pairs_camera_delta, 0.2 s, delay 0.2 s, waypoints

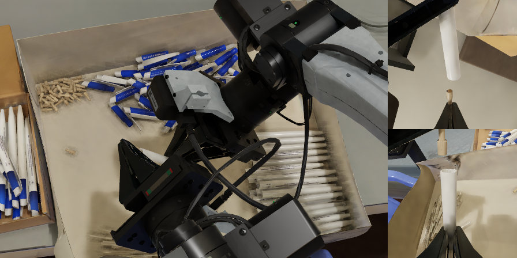R -20 33 733, -72 59 38, -36 -78 52, 8. L -65 23 662, -49 -66 56, -70 69 20, 1. Camera 856, 0 -29 -96

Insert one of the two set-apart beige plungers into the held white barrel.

R: position x=+0 y=-1 z=-1 rotation rx=+0.2 ry=+0.2 rz=+0.0 grip=-8 | L: position x=+1 y=+3 z=+13 rotation rx=-2.3 ry=-2.7 rz=+1.5 grip=-1
